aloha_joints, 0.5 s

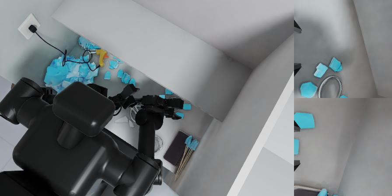R joints 1 -6 30 -89 -51 -10 -90, 374 -229 69, 26 -64 -72, -92 -38 0, 42. L joints 2 27 -51 -114 35 35 37, 339 -6 90, 70 -33 -64, -43 -90 0, 45. Camera 54 -233 1431, 21 13 -97, 54 -84 0
[0.042, 0.466, -0.882, -1.992, 0.612, 0.608, 0.638, 0.42, 0.016, -0.109, 0.525, -1.549, -0.889, -0.179, -1.567, 0.40]

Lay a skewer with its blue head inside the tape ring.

[0.042, 0.466, -0.882, -1.992, 0.612, 0.608, 0.638, 0.43, 0.149, -0.145, 0.458, -1.670, -0.731, -0.042, -1.361, 0.41]
